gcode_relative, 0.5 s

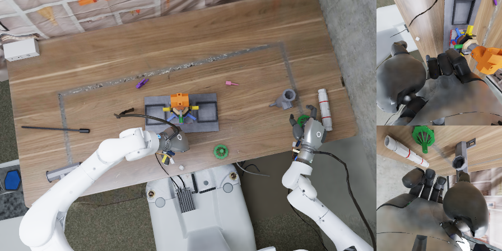R 447 -469 133, 69 -4 -73, -27 92 -30, 54, tips -56 -127 241, -54 -196 241, -11 -127 172, 11 -127 167, 23 -134 139. L 385 58 206, -5 35 -93, 46 -82 -34, 61, tips -80 130 220, -80 204 221, -32 148 127, -13 151 125, 2 166 111. Camera 290 20 1384, 16 -3 -99, -21 -98 0

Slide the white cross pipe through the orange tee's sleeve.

T1 G91 G1 X-26.7 Y-57.2 Z-27.8 A6.7 B5.3 C-9.4 S53.3
T2 G91 G1 X-2.8 Y1.5 Z-5.7 A-0.4 B0.1 C-1.1 S62.8
